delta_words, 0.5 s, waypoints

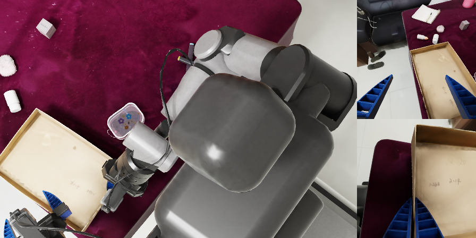R -178 1433 26, -43 83 -35, -81 -19 55, 6. L -352 1254 -23, -51 60 61, 78 3 62, 102. Camera 1492, 0 99 15, 100 0 0

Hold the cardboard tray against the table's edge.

R right 93 up 29 away 124 ccw 34 close 6
